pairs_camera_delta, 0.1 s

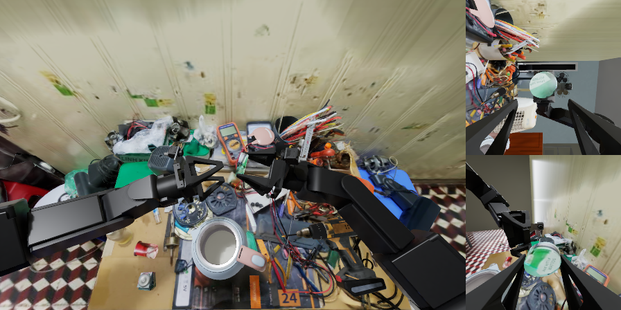R 28 25 448, -96 -24 13, 28 -83 48, 55. L -33 44 440, 95 -27 16, 0 -50 -87, 82. Base. Camera 730, 0 -50 -86

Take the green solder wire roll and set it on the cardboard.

R: grip=-40 | L: position x=+9 y=+1 z=+3 rotation rx=-0.7 ry=-0.1 rz=+0.0 grip=+1 | base forward=+0 left=+0 turn_left=+0.0
